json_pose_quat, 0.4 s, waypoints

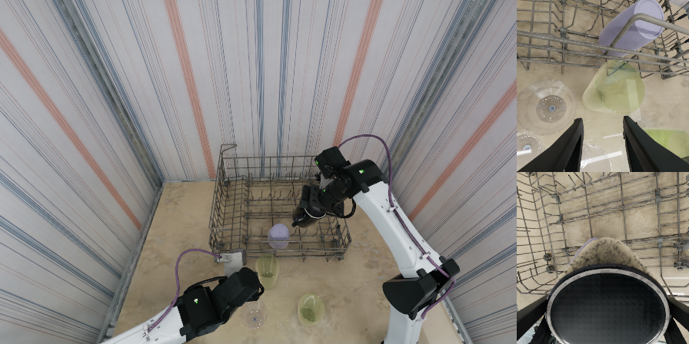R 368 -113 289, 28 27 -92, -13 -94 -31, 83. L 201 89 188, 64 -31 -70, -3 -92 38, 34. Camera -57 44 898, 70 2 -72, -1 -100 -3
{"right": {"position": [0.368, -0.113, 0.289], "rotation": [0.148, -0.977, 0.086, -0.130], "gripper": 0.083}, "left": {"position": [0.201, 0.089, 0.188], "rotation": [0.190, 0.922, 0.052, 0.335], "gripper": 0.034}}

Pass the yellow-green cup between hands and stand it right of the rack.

{"right": {"position": [0.381, -0.136, 0.253], "rotation": [0.020, -0.988, 0.074, -0.138], "gripper": 0.042}, "left": {"position": [0.211, 0.092, 0.183], "rotation": [0.060, 0.938, 0.020, 0.342]}}
